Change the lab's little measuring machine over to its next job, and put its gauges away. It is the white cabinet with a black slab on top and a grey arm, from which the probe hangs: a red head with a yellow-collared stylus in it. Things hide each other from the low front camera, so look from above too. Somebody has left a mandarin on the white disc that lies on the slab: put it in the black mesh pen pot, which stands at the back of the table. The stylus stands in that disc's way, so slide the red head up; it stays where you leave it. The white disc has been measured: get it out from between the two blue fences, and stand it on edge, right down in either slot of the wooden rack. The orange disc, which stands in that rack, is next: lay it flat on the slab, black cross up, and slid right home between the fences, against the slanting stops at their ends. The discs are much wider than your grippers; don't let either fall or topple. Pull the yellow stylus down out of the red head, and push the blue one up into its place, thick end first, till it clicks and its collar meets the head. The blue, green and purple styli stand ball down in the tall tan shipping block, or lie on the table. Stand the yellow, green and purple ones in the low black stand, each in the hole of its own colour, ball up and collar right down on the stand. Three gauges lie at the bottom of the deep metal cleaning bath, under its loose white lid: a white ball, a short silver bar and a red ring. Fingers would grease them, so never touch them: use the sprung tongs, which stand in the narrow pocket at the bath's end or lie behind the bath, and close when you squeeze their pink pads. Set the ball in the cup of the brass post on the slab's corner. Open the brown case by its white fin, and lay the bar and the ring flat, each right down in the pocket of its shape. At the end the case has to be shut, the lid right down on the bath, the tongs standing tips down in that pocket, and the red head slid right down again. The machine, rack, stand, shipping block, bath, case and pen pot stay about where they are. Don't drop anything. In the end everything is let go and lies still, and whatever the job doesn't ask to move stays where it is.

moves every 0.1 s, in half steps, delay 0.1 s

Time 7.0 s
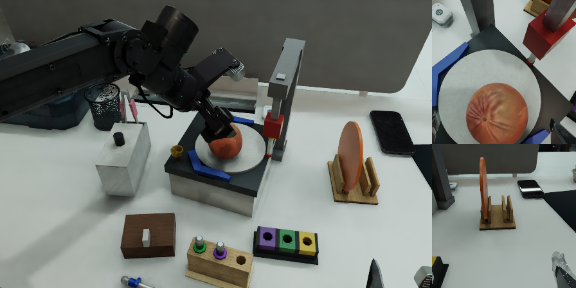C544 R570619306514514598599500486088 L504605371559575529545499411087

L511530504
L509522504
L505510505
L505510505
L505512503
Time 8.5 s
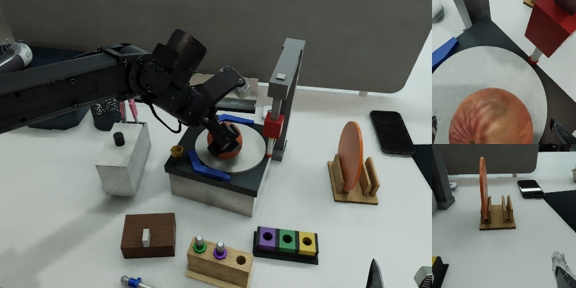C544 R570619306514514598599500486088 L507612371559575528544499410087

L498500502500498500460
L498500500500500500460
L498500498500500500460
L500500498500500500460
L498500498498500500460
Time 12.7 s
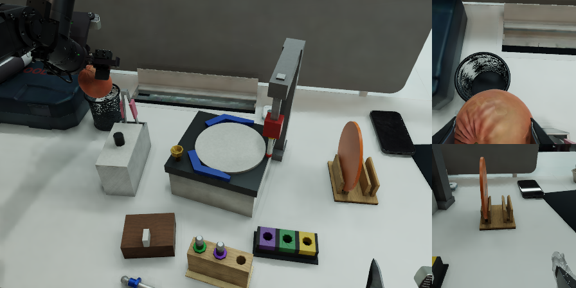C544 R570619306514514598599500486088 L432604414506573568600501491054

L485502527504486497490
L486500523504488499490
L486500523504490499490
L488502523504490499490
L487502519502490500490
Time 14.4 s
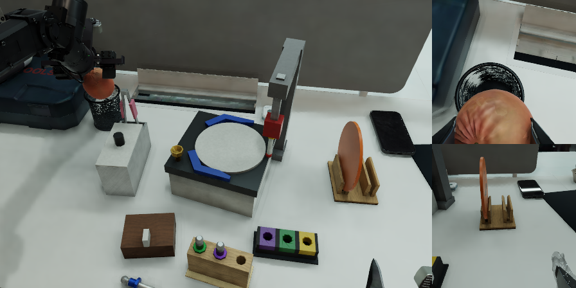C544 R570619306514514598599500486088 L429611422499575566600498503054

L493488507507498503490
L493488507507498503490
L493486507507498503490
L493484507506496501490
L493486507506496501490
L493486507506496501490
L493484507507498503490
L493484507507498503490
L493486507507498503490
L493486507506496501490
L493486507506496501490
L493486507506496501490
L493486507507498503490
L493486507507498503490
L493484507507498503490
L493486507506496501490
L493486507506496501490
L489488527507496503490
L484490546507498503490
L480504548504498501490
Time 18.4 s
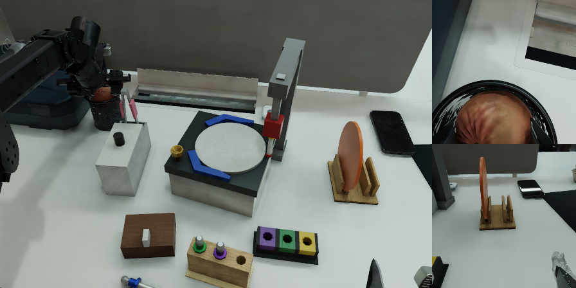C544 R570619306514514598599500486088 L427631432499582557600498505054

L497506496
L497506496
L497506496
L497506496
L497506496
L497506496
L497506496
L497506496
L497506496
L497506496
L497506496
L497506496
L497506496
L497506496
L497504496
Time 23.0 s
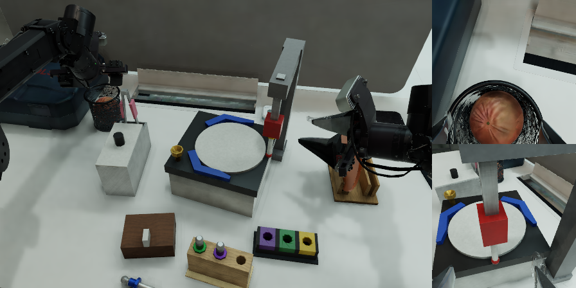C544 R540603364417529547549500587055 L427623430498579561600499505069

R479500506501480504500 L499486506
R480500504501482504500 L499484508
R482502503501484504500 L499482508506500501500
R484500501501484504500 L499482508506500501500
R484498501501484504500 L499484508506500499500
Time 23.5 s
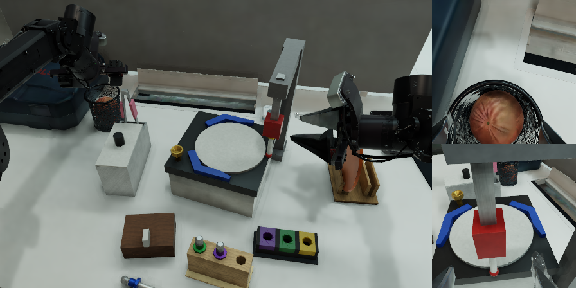C544 R537604367412528538539499592055 L427623430498580561600499505069

R484500501499486504500 L499486508506500499500
R484500499499486504500 L499484508506500499500
R489496496499490504500 L499484508506500499500
R492494491499494504500 L499484508506500501500
R494492491 L499484508506500501500
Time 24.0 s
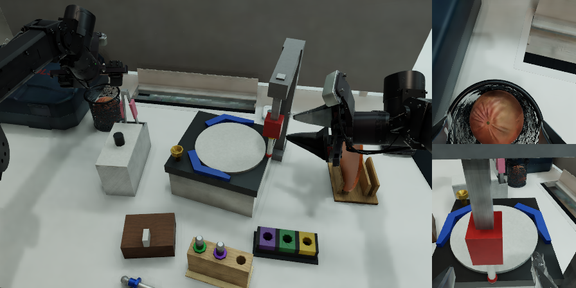C544 R535605369409527532533499594055 L427623430498580560600499505069

R495492493 L499484508506500499500
R495492493 L499484508506500499500
R495492493 L499484508506500499500
R495492493 L499484508506500499500
R495492493 L499484508506500499500
R495494493 L499484508506500501500
R497496494 L499484508506500501500
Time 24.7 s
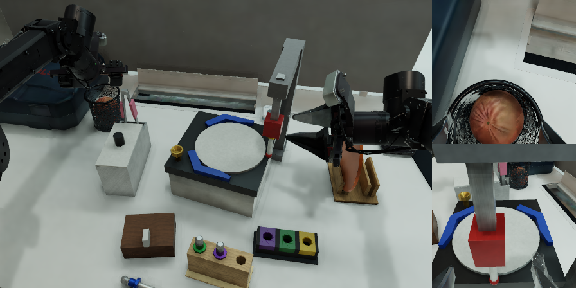C544 R535605369409526531532500595055 L427623430498580560600499505069

R497496496 L499484508506500499500
R500494498 L499486508
R500494498 L499486506
R500496498 L499484506
R500496498 L499486506
R500494498 L499486506
R500494498 L499486506
R500494498 L499484506
R500494498 L499484506
R500496498 L499484506
R500496498 L499486506
R500496498 L499484506
R500496498 L499486506
L499486506
L499488504
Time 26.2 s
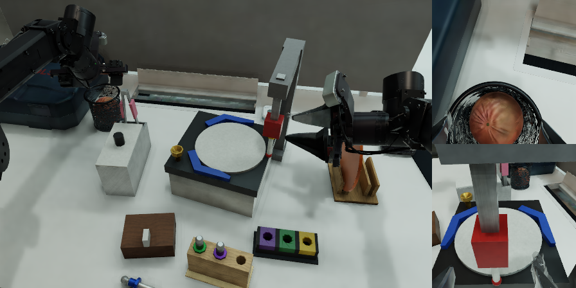C544 R534605368408526531532500595055 L427623431498579561600498505069

L499490504
L499492504
L499490504
L499490504
L499490504
R487502505 L498490502
R475504509 L498490502
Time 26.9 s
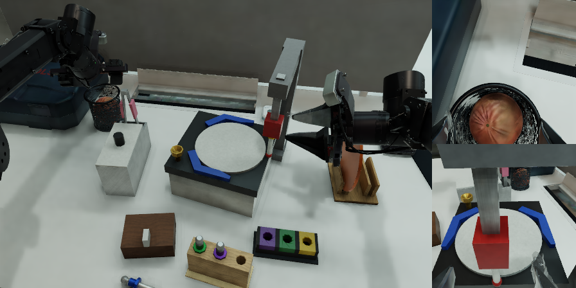C544 R534604368408526531532500595055 L427622431498579562600498505069

R470504512502500500500 L499492504
R476504515 L499492504
R483504515 L498490502
R492504512 L498492502
R492506510 L499492504
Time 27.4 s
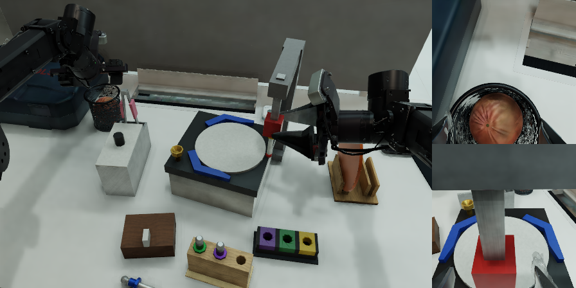C544 R527604369408525529530500595055 L427623431498579561600498505069

R492508510 L499490504
R488508510502502498500 L499488504
R488506512 L499490504
R492506512 L498490502
R496508511 L498492502
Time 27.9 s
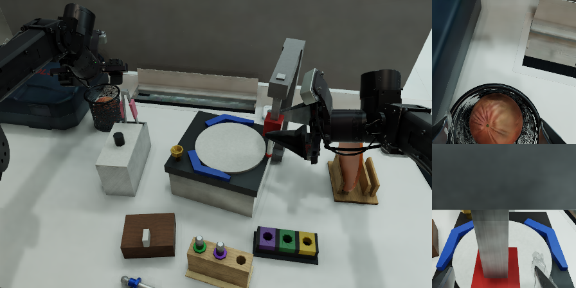C544 R525604370408524529530499595055 L427622431498579562600498505069

R500508510 L498492502
R502510510 L498492502
R503510508 L498492502
R503510508 L498492502
R501510508 L498492502
R501510508 L498492502
R503510508 L498492502
R503510508 L500492502
R503510508 L500492502
R503510508 L500492502
R501510508 L501490504
R501508506 L501492504
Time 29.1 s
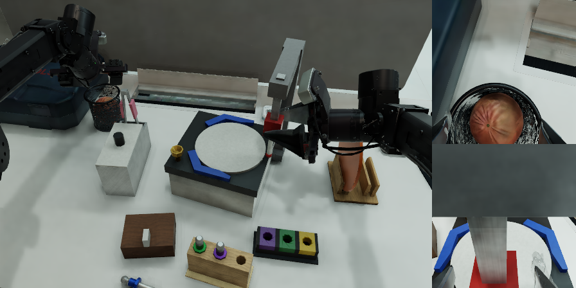C544 R525605371408525530531499595055 L427623431498579561600498506069

R501504504 L500490502
R501502504 L500492502
R501502504 L500492502
L500492502
L500492502
L501490504
L501490504
L500490502
L500494502
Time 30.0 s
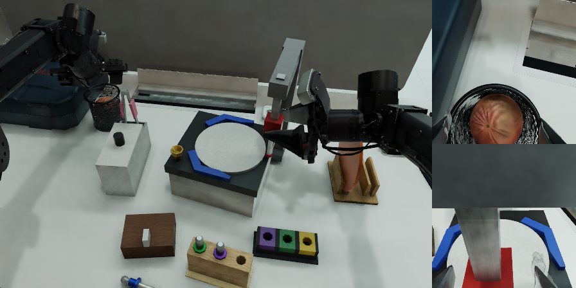C544 R525605371408525530531499595055 L427622431498579562600498506069

L500494502
L500492502
L500492502
R500500500502500500460 L500494502
R500500500502500500460 L500492502
R500502500502500500460 L500492502
R502502502502502498473 L500492502
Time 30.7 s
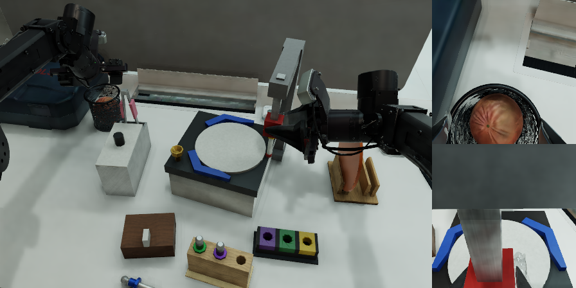C544 R525605371408525530531499595027 L427622431498579562600498506069

R500502502502502498473 L500492502
R502502502502502498473 L500492502
L500494502
L500494502
L500494502
L500494502
L500494502
L500494502
L500496500
L500496500
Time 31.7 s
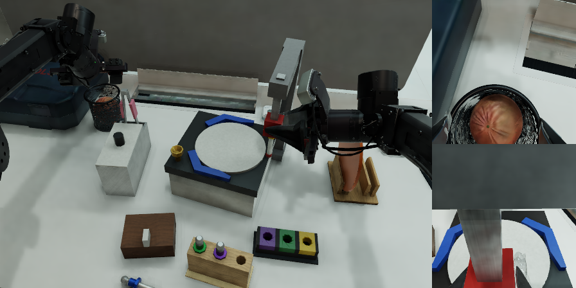C544 R525605371408525530531499595027 L427622431498578562600498505069

L500496502
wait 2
R500478500
R500456498
R500438498
R500420498
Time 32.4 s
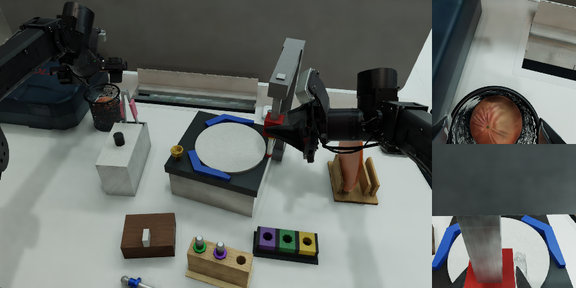C544 R525605371409529531532500595028 L427621431498578563600498505069

R497402496505496507490
R497394494505496507490
R497392494508498509490
R495396495508498509490
R495418497508496509490
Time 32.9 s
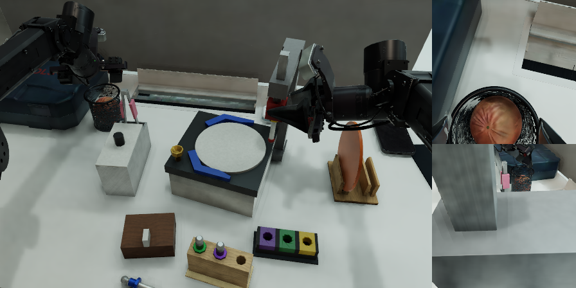C544 R525592371410530531532501595028 L427621431498578563600498505069

R495436497508496509490
R495454497510494510490
R495464497510494510490
R496468499510494510490
R496466499512494510490
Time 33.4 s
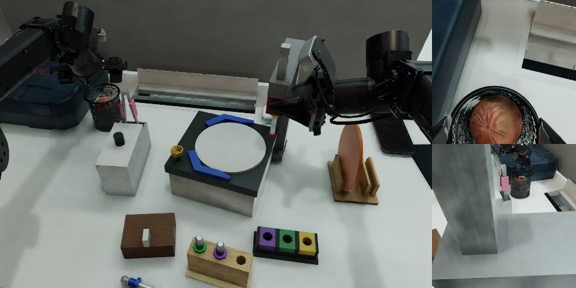C544 R525592371410531531533502594028 L427621431498578563600498505069

R496472499510496508490
R496478499510496508490
R496484499508496509490
R498490498507496507490
R498492498505496505490
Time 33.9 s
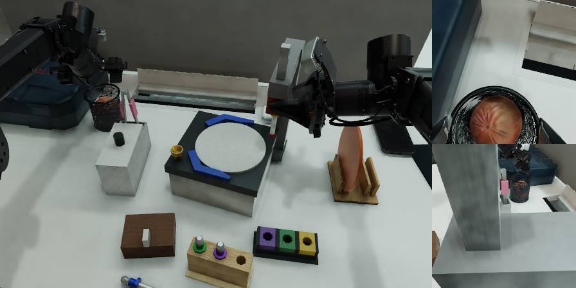C544 R525591371409528531532499595028 L427621431498578563600498505069

R498492498
R498490500
R500490500
R500492498
R498490498
R498490498
R498490498
R498490500
R500492500
R500490500
R498490498
R498490498
R498490498
R500490500
R500490500
R498490498
R498490498
R498490498
R500490500
R500490500
R498490498
R498490498
R498490498
R498490498
R498490500
R500492500501498504523 L507478480500506498494
R500490498501498504523 L515458461499512494494
R506490497503498504519 L523438447501516492486
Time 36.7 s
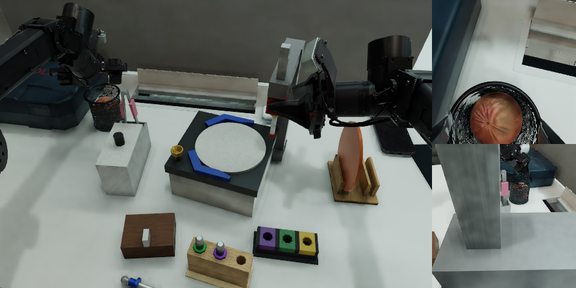C544 R525591372409528532533497594046 L427620428500580561600497503064

R510490490499496504500 L529428446502516491489
R514488487499494504500 L531438446501518492494
R513486483499494506500 L534450441499520492489
R511486484499494506500 L538454440497520494489
R509488484499492506500 L540452440497520494494
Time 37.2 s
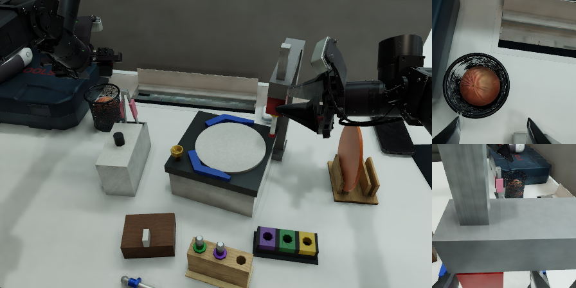C544 R530592371410529534535498594049 L434606415513579560599491491045

R503486485499492506500 L527468460497514496500
R503486485499492508500 L533476457495514495490
R505488485498494509500 L540478450493516497490
R509486484498494509500 L552470440493520495493
R504486487499492508500 L539476458497516496500
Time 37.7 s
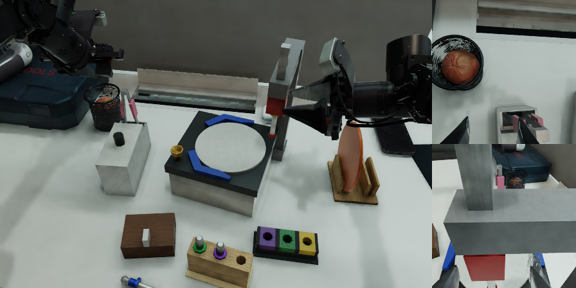C544 R532591370410529533534498594049 L442599405522580556597488480035

R505484485499492508500 L541492460493516497489
R507486484499492508500 L547502457492518499489
R509490484498494509500 L563502446490522500494
R504490487498494509500 L548496461494516499500
R498488490498494509500 L545508469494514501489
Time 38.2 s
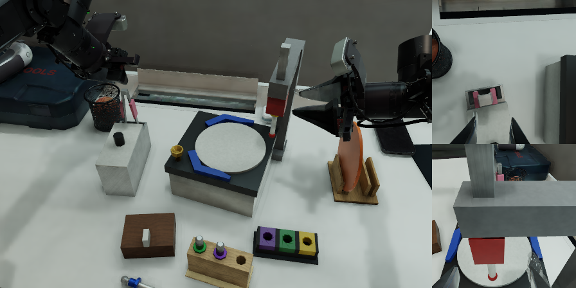C544 R536590368411530534534497594049 L454599395529583547594486468025

R492488491499492508500 L549520470492516503489
R492488491500494510500 L563528466491520504493
R492490491498494511500 L544524476491514504500
R493488493499494508500 L541530482491512506492
R492484491499494508500 L546536485493514507493
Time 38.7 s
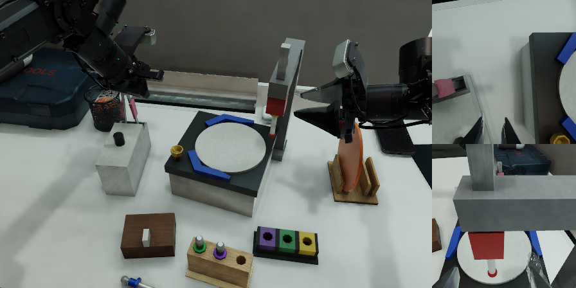C544 R536591368410529533534497594049 L465603390531586540590486459010

R492486491499494508500 L561544480492518510500
R492488491498494509500 L542532484493514507500
R492488491498494509500 L535530490498514509496
R493486493498494509500 L535530493498514511500
R493488493500494510500 L544536494498516511500
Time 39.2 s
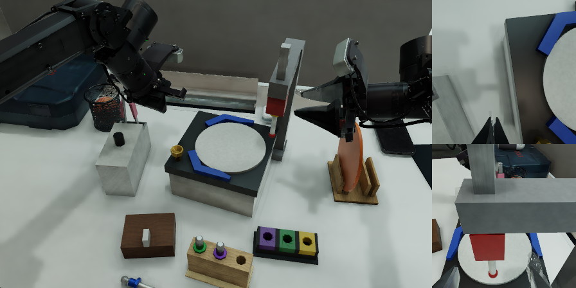C544 R536590368410530533534497594049 L476612387529590533586490450000

R493490493500494510500 L541534488498516509500
R493490493499494508500 L521520492499510506500
R492484491499494508500 L514512497501508506500
R492486491498494509500 L514512499501508506500
R492486491498494509500 L516514497501508508500
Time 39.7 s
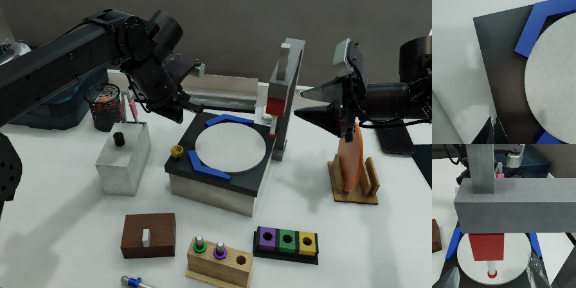C544 R536591368410529533533497594049 L482617386528591530582494443000

R493488493499494508500 L515514493499510506500
R493490493499494508500 L511510494501508506500
R493490493499496508500 L511510494501508506500
R493490493498496509500 L511510496501506506500
R493488493499494508500 L510510498499506504500
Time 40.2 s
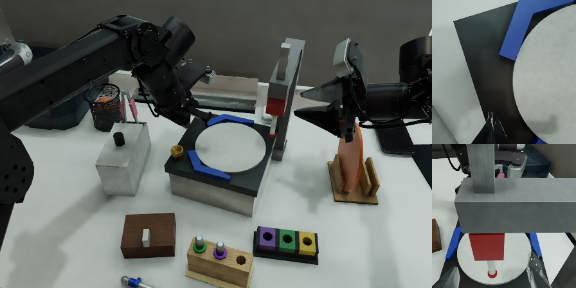C544 R536591368410529533533497594049 L486619385526592529578497438000

R493484493499494508500 L506506497
R492484491499494508500 L501504496
R492488491498494509500 L499502496
R492488491498494509500
R493488493498494509500
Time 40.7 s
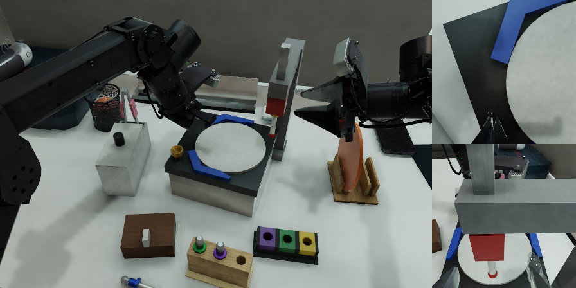C544 R536590368410529533533497594049 L487620385525593528577498436000

R493488493499494508500
R493490493499494508500
R493490493499494508500
R493490493498496509500
R493490493498496509500
R493490493499494508500
